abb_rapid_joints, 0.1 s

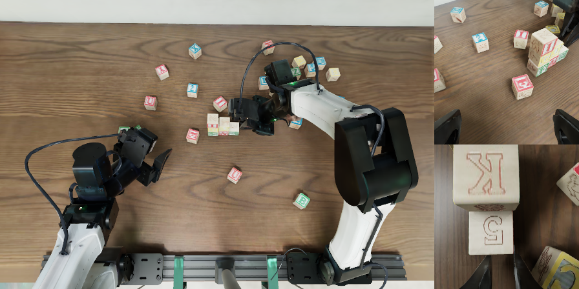R joints 16 121 77 -34 -29 -70, 384 -58 30, 4 51 -86, 100 -3 3, 16. L joints 1 56 16 8 31 19, 285 167 135, 72 -50 -47, -57 -82 0, 68. Camera 62 34 787, 32 -2 -95, 0 -100 2
T_ROB_R: MoveAbsJ [15.6,121.2,76.9,-33.6,-28.9,-70.1], vmax, fine, tool0;
T_ROB_R: g_MoveTo 15.8;
T_ROB_L: MoveAbsJ [0.6,56.2,15.7,7.6,30.9,19.0], vmax, fine, tool0;
T_ROB_L: g_MoveTo 67.8;

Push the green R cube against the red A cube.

T_ROB_R: MoveAbsJ [14.5,120.0,75.9,-34.0,-29.0,-70.8], vmax, fine, tool0;
T_ROB_R: g_MoveTo 15.0;
T_ROB_L: g_MoveTo 69.2;
